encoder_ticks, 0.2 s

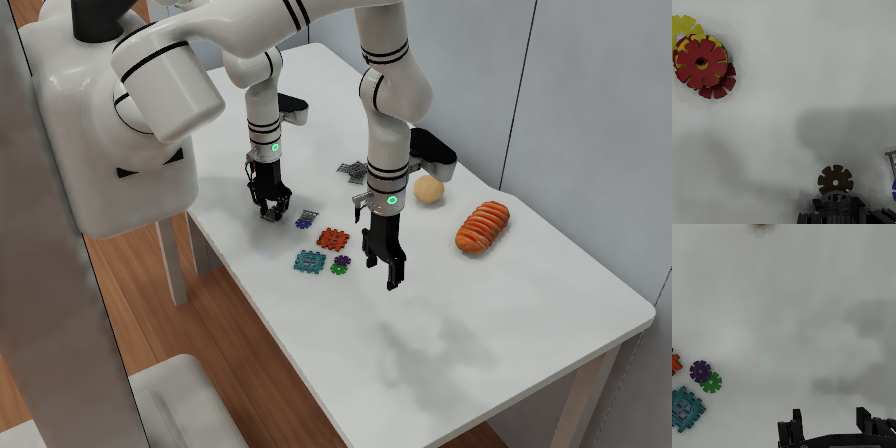R joints 102 68 -42 98 -28 16 22, 291 -248 122, 1 0 -100, 0 -100 0, 54. L joints -60 -102 156 79 118 65 -287, 262 97 12, 0 0 -100, 48 -88 0, 29. Camera -185 -890 909, 39 65 -65, 86 -52 0
3211,2821,1567,3168,1725,2232,2299,54,1361,886,3820,2943,3396,2786,-1218,29

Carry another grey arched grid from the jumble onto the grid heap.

3211,2821,1567,3168,1725,2232,2299,54,1350,907,3811,2971,3388,2798,-1222,21
